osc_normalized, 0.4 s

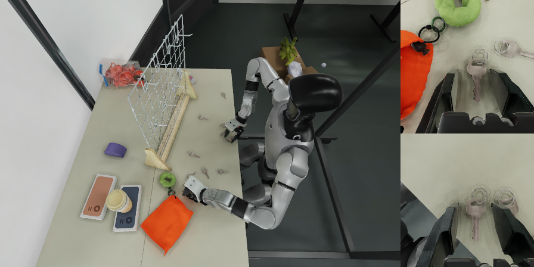R 183 -94 12, 37 49 -79, 75 -66 -5, 38. L 350 180 11, 62 -33 -71, -49 -87 -2, 38. Camera 276 420 885, 6 -52 -85, -99 -11 0

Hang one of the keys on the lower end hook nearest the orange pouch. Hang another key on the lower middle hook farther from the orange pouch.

[-0.003, -0.018, -0.001, -0.001, 0.002, -0.027, 0.09, 0.012, -0.001, 0.012, -0.002, -0.015, 0.000, 0.08]
